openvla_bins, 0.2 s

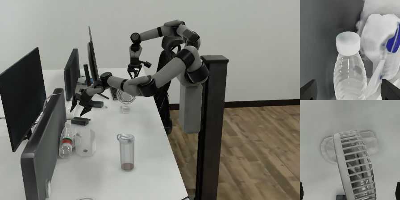R -100 -151 2236, -1 94 35, -22 34 -92, 80. L -395 66 1816, -55 78 29, 80 40 44, 55. Base. Camera 864, 0 -94 -34

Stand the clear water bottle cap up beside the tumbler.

128 128 128 128 128 128 229 121 136 132 128 126 126 160 128 128 128
